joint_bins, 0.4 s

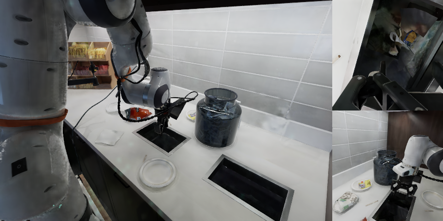R joints -9 16 24 -138 -11 161 -88, 502 163 55, 11 8 -99, -92 -38 -13, 70. Camera 25 -359 570, 60 63 -49, 72 -70 -1

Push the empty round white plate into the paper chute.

95 81 161 88 203 111 48 174
